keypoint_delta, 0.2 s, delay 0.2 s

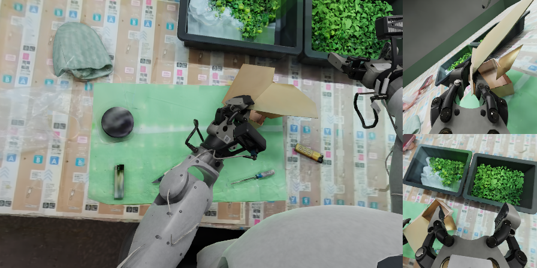R 434 646 311, -16 61 78, 99 4 17, 121. L 213 726 213, 55 -6 83, 73 51 -45, 3. Camera 861, 15 97 18, 99 -15 0

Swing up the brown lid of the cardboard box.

L468491516493488505495507504
